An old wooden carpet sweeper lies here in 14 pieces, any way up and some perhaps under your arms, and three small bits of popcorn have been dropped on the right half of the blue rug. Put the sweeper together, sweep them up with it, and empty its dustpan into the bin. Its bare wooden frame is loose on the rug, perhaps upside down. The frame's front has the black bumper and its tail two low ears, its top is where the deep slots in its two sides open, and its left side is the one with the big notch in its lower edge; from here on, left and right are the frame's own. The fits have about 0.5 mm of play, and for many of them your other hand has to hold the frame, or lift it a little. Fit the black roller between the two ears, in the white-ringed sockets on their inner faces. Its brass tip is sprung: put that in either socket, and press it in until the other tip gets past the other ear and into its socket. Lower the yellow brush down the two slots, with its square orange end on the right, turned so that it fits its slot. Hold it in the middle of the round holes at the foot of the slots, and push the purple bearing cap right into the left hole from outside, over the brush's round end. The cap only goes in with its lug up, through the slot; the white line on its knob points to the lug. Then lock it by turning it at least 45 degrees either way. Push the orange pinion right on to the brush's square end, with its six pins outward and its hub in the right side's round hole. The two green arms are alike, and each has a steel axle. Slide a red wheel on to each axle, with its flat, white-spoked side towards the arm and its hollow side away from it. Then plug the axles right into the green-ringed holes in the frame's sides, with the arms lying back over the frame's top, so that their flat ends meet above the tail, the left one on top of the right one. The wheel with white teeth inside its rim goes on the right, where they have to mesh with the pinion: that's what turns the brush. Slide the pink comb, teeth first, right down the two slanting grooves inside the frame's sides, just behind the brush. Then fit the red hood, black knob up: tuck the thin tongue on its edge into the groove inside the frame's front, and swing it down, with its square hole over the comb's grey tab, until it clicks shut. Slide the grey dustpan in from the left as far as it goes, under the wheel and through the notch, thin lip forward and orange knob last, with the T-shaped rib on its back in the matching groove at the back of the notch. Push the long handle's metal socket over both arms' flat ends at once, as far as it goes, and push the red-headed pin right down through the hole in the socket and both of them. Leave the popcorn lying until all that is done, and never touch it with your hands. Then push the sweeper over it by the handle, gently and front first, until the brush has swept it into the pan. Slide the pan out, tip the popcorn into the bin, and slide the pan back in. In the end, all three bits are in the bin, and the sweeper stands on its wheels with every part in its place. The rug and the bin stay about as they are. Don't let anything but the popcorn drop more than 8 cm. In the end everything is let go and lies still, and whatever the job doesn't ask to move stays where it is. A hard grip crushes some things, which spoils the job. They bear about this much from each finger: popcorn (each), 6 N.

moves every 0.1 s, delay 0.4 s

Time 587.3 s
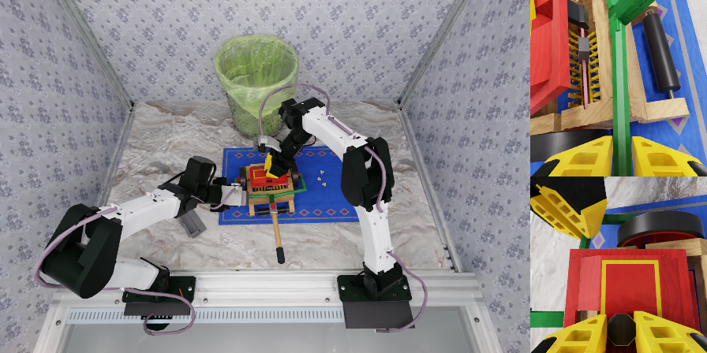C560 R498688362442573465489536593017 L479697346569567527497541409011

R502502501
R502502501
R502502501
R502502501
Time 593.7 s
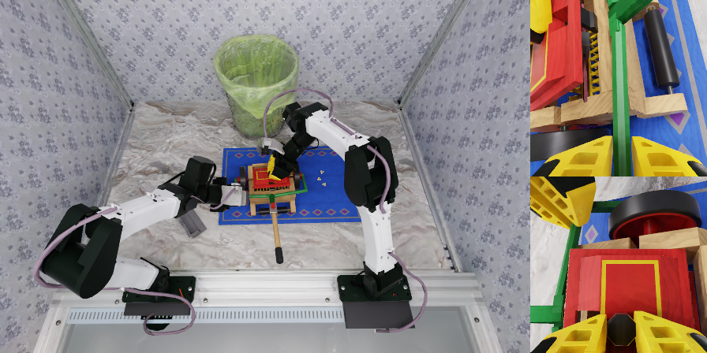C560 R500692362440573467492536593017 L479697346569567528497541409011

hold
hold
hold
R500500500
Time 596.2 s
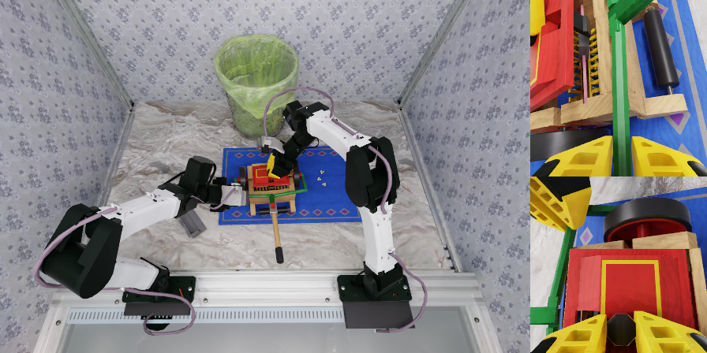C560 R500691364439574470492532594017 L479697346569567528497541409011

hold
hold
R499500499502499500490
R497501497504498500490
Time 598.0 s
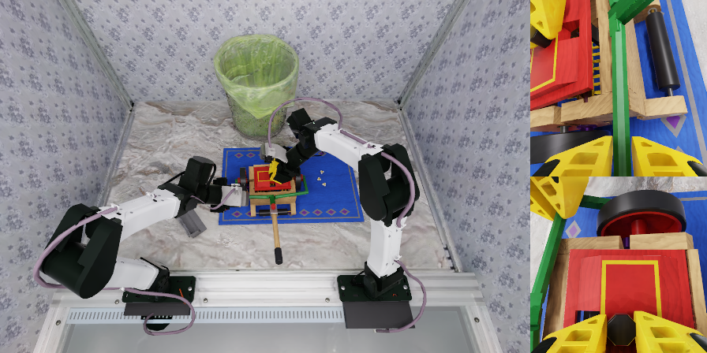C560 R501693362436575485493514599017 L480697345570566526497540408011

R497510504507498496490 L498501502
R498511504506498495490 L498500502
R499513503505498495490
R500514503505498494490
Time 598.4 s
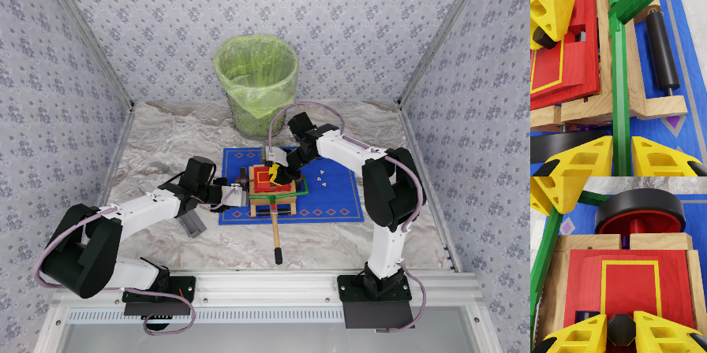C560 R501694361436576491493506600017 L480697345570566526497540408011

R500514503505498494490
R500514503505498494490
R500514503505498494490
R500514503505498494490
R500513502504498495490
R501511501501499496490
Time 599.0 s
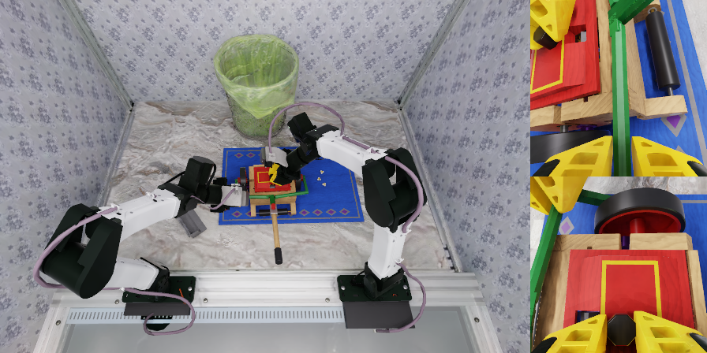C560 R501694361436576491493506600017 L480697345570566526497540408011

R503510499499500497490 L501499498
R502509499498500497490 L501499498
R502509499498500497490 L501499498
R502509499498500497490
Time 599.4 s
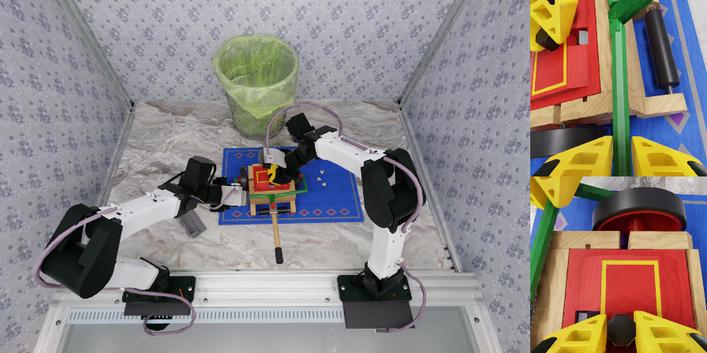C560 R500695362437578494491501600017 L479697346569567528497541409011

R502509499498500497490
R502509499
R502508499
R502508499
R502508499
R502508499
R502508499
R502508499
R503510498499500497490 L501499500
R504512498499500497490 L502500500
R505514497499501496490 L503499500
R506516497499501496490 L503500500
R507517496500501495490 L504500500
R508519496500501495490 L505500500
R508519496500501495490 L506500500
R508519496499501494490 L507500500
R508519496499501494490 L507500500
R508519496499501494490 L507500500
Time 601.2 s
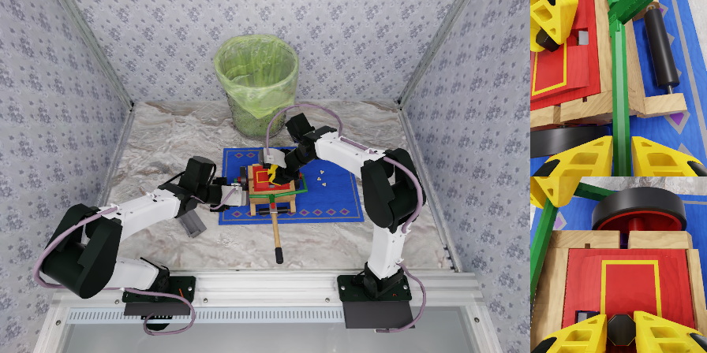C560 R500695362437578495491500600017 L479697346569567528497541409011

R508519496499501494490 L507499500
R508519496499501494490 L507499500
R508519496499501494490 L507499500
R508519496499501494490 L507499501
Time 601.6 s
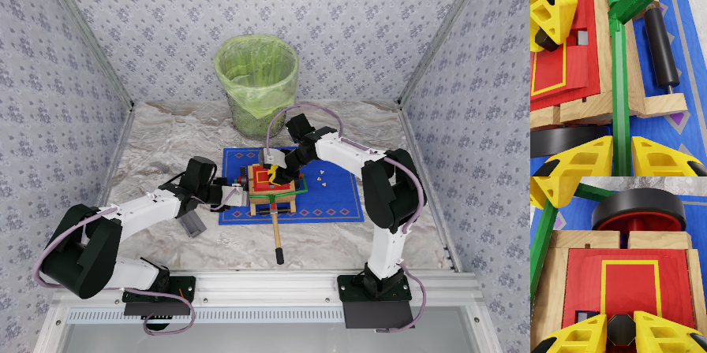C560 R500695362437577495491499600017 L479697346569567528497541409011

R508519496499501494490 L506499501
R508519496499501494490 L506499501
R508519496499501494490 L507499500
R508519496499501494490 L507499500
R508519496499501494490 L506499501
R508519496499501494490 L506499501
R508519496499501494490 L506499500
R508519496499501494490 L506499500
R508519496499501494490 L506499500
R500500500500500500490 L500500500500500500491
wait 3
R499500500 L501500500
R499499500 L503499499500501499491
R497497500501499501490 L505497499501502498491
R496495500501499502490 L508496499501503498491
R494494500501499503490 L510494498501504497491
R492492500502498504490 L513492498502505496491
R492491500502498504490 L514492497502505496491
R491491500502498505490 L514491497502505496491
R491491500502498505490 L514491498502505496491
R491491500502498505490 L514491498502505495491
R491491500502498504490 L514491497502505495491
R492491500502498504490 L514491498502505495491
R492491501502498504490 L514491498502505495491
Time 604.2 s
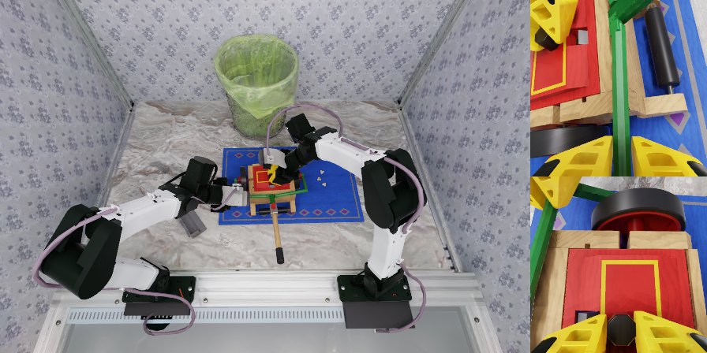C560 R500695362437577495491499600017 L479697346568568529498541409011

R491491500502498504490 L514491498502506495491
R491491500502498504490 L514491498502506495491
R491491500502498504490 L514491498502506495491
R491491500502498505490 L514491498502506495491
R491491500502498505490 L514491497502506495491
R491491500502498505490 L514491498502506495491
R491491501502498504490 L514491498502506495491
R492491501502498504490 L514491497502506495491
R492492500502498504490 L512492500502505496491
R492493500502498504490 L510493502501504497491
R493494500501498503490 L509495503500505498491
R493496499501498503490 L507497504499505500491
R493496499501498503490 L507498504499505501491
R494497498 L506500504499504501491
R494497498 L507500502499505500491
R494497498 L509500501500505500491
R494497498 L510500501500506499491
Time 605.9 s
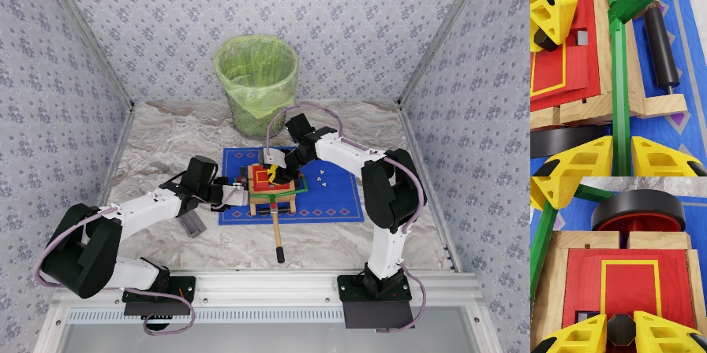C560 R500695362437577495491499600017 L480697346567568528497540408010

R494497498 L510500501500506499491
R494497498 L510500501500506499491
R494497498 L510500501500506499491
R495497498 L510500501500506499491
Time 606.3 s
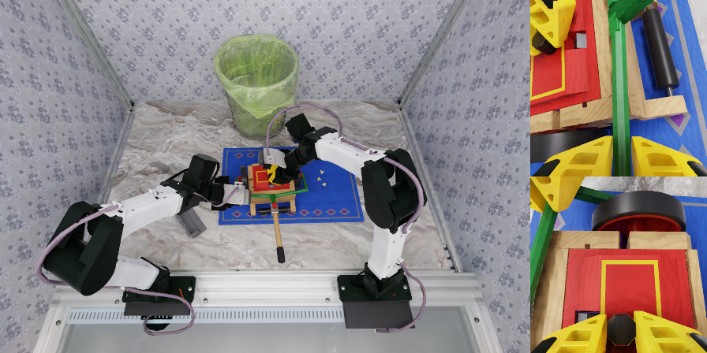C560 R500695362437577495491499600017 L480697346567569526495539408010

R495497498 L510500501501506498491
R495497498 L510500501501506498491
R495497498 L510500501501505498491
R495497498 L510500501501505498491
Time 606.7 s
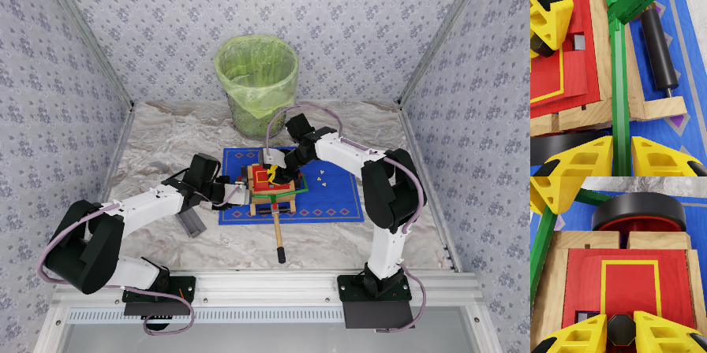C560 R500695362437577495491499600017 L480697346567570525494539408010

R495497498 L510500501501506498491
R495497498 L510500501501506498491
R495497498 L510500501501505498491
R495497498 L510500501501505498491
R495497498 L510500501501505498491
R495497498 L510500501501505498491
R495497498 L510500501501505498491
R495497498 L510500501501505498491
R498498500500500502490 L507500502501504498491
R500499501 L504500503501502499491
R500499501 L504500503
R501499502500501501490 L501500502500501499491
R503500503 L499500502500500500491
R503500503 L500500502
R503500502 L500500502
R503500502 L500500502
R503500502 L500500502
R503500502 L500500502
R503500502
R503500502
R503500502
R503500502
R503500502
R503500502
R503500502
R503500502
R503500502 L500500501501500499524
R503500502 L500500501501500499524
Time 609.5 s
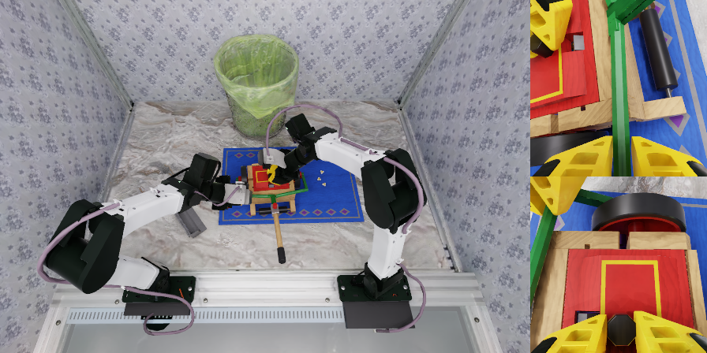C560 R500695362437577496491498600017 L481697346567570525494538408010

R503500502 L501500501501501499518
R503500503 L501496501
R503500503 L501495501
R503500503 L501495501
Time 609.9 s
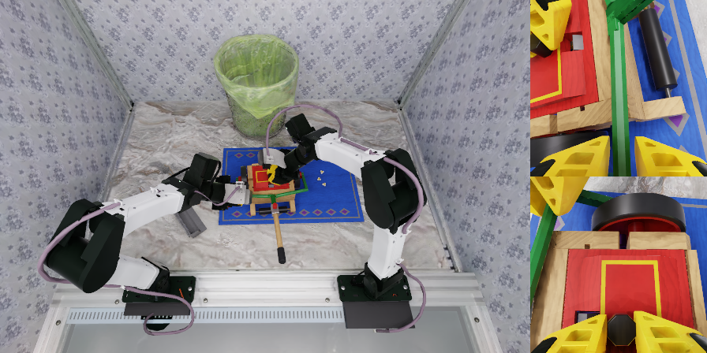C560 R500695362437577496491498600017 L480698346566571524494537407024

R503500503 L501496501
R503500502 L501496501
R503500503 L501496501
R503500502 L501496501
R503500502 L501496501
R503500502 L501496502
R503500502 L501497501
R504500503 L500497501
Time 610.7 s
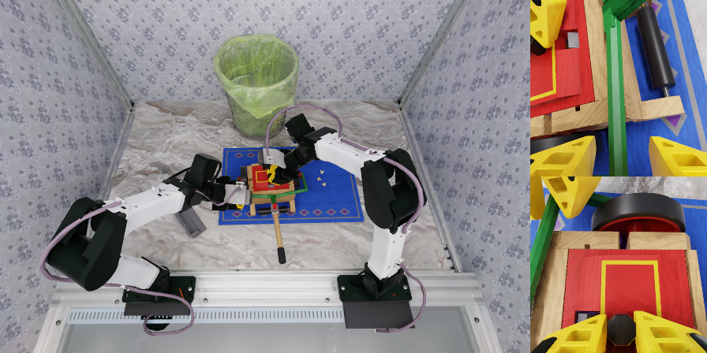C560 R500695362436577495491498600017 L480698346566571523494537407033

R503500502 L500498501
R503500502
R504500502
R504500503
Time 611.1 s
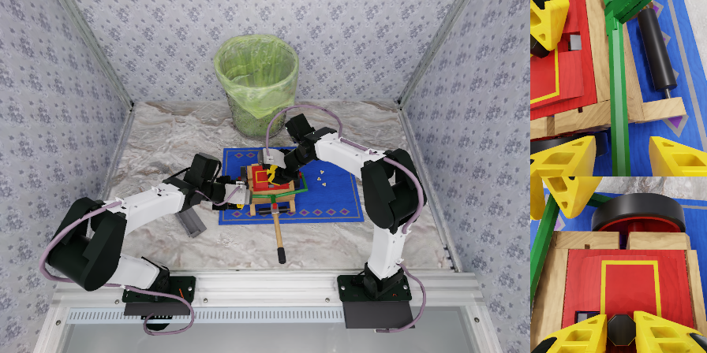C560 R500695362436577495490498600017 L481698346567570524493538408033

R504500503
R504500502 L496496498
R504500502 L492491496
R504500503 L483481491
R504500503 L474476485498500502500
R504500502 L464481486494500507500
R504500503 L459487488491500511500
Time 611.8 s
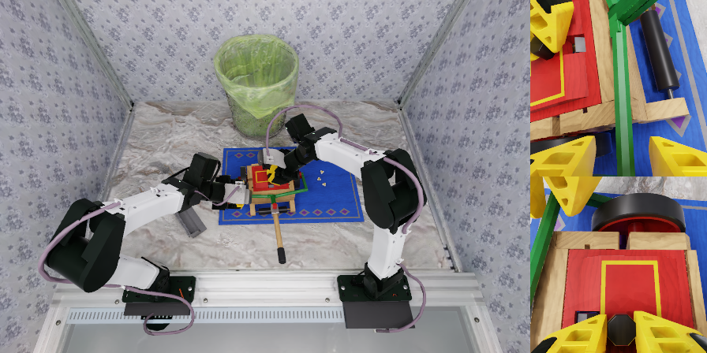C560 R500695362436577495490498600017 L480696347567569525494540408033

R504500502 L468495491490501511500
R504500502 L466500491489501514500
R504500502 L462504491488501516500
R504500502 L458504496488499517500
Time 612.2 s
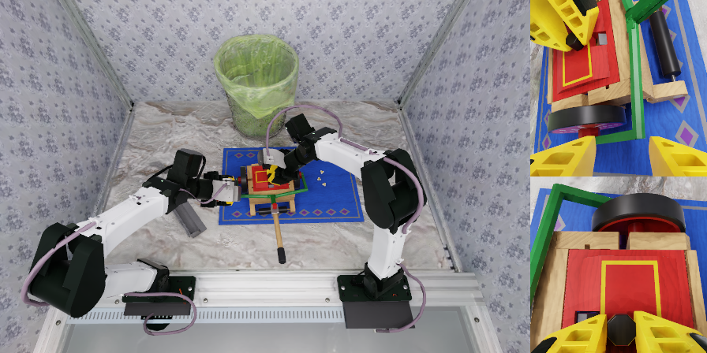C560 R500695362436577495490498600017 L472688346566569530496543410033

R504500502 L454509498487499520500
R504500502 L452517496485499522500
R504500502 L452518495485499522500
R504500502 L450519495485499523505
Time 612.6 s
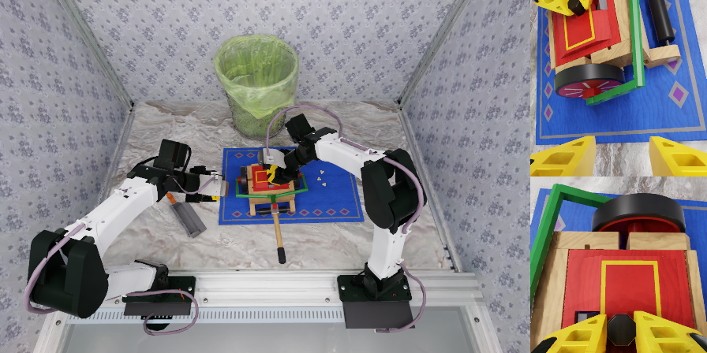C560 R500695362436577495490498600017 L462685347559576527493538408033

R504500502 L450519495485499523505
R504500502 L451519495485499523500
R504500502 L450521494484498523500
R504500502 L449522494484498523500
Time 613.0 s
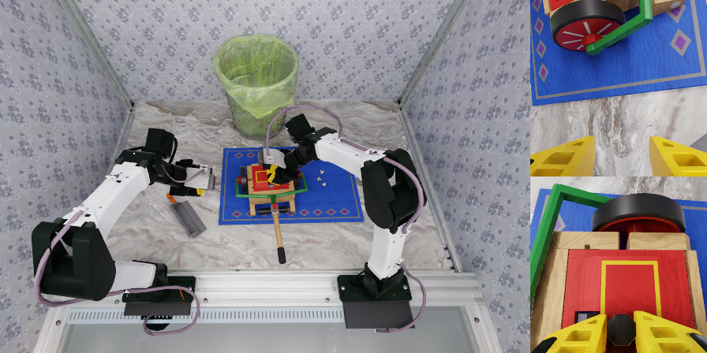C560 R500695362436576495490498600017 L449686351546585524491532406034

R504500502 L449523494484498522500
R504500502 L451523494485499521500
R504500502 L456521493486499519500
R504500502 L462518493487500517500
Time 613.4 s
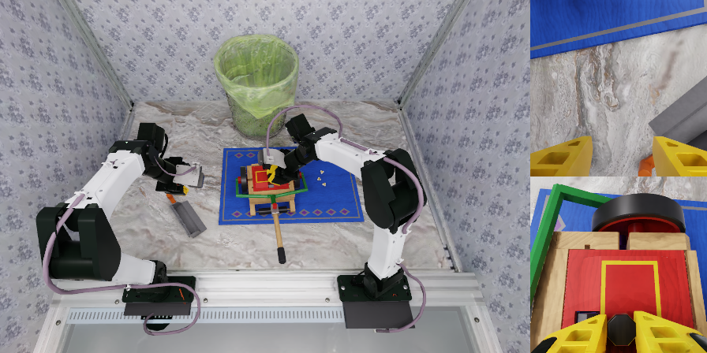C560 R500695362436576495490498600017 L436690353530594519489523403037

R504500502 L468515492488500515500
R504500502 L476511492489500512500
R504500502 L482512491490500510500
R504500502 L486513492491500508500
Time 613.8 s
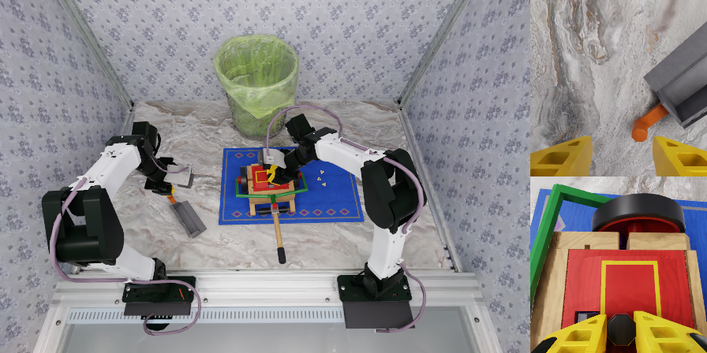C560 R500695362436576495490498600017 L423696355515598513490514402037

R504500502 L487514492491500507500
R504500502 L489514493492500506500
R504500502 L490515492492500506500
R504500502 L492516492492500506500
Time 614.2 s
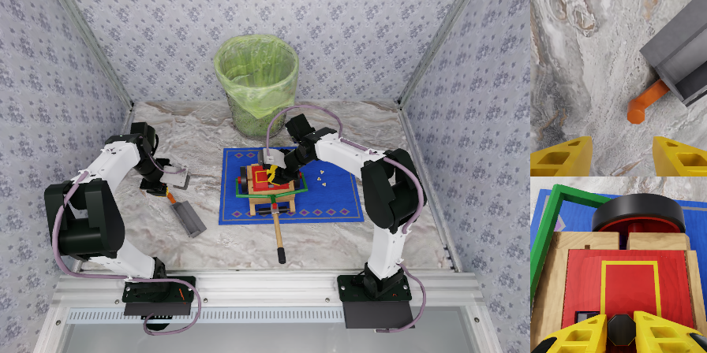C560 R500695362436576495490498599017 L418698355507599509489510401037

R504500502 L492518490492500505500
R504500502 L493520489491500505500
R504500502 L494518488491500505500
R504500502 L494515489492500505500
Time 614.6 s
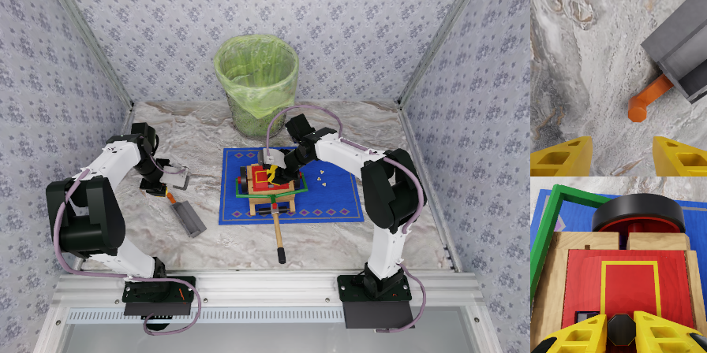C560 R500695362435576495490498599017 L417700356506599509489510401037

R504500502 L494512488492500504500
R504500502 L494512488491500504500
R504500502 L494511488491500504500
R504500502 L494511488491500504500
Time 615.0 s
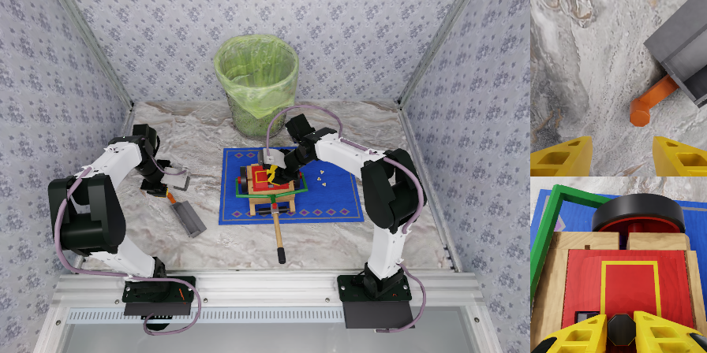C560 R500695362435576495490498599017 L416702356505599509489510401037

R504500502 L495509488492500504500
R504500502 L497504490494500503500
R503500502 L498501491496500502500
R503500501 L500501493496501501500
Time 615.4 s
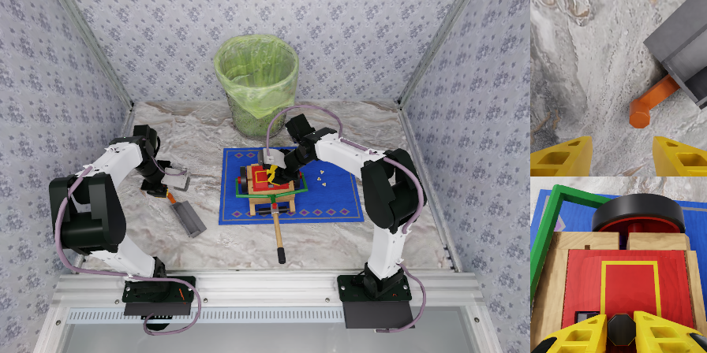C560 R500695362435576495490498599017 L416703356504600508489508401037

L501501495
L502500497
hold
hold
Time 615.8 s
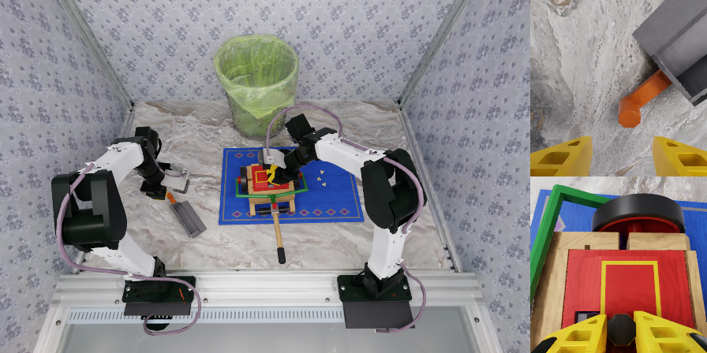C560 R500695362435576495490498599017 L415705354501600504489504401037

L501499502
L500499502
L500499502
L500499502
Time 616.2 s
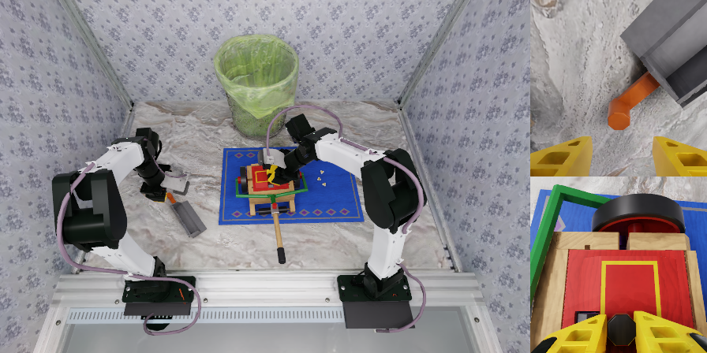C560 R500695362435576495490498599017 L415705353501600501489501401037

L500499502
L500499502
L500499502
L500499502
L502505503
L503510504502501499500
L504514505
L504516505
L505517503
L504516502
L504515502
L504515502
L504514502
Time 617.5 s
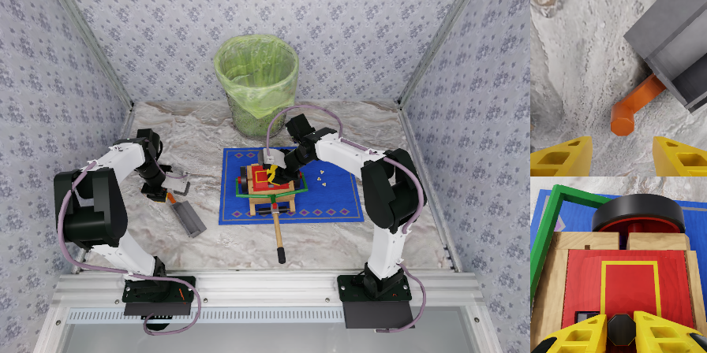C560 R500695362435576495490498599017 L415707353501600501488501401037

L504513502
L504510501501500499495
L504508501501500499495
L504507500
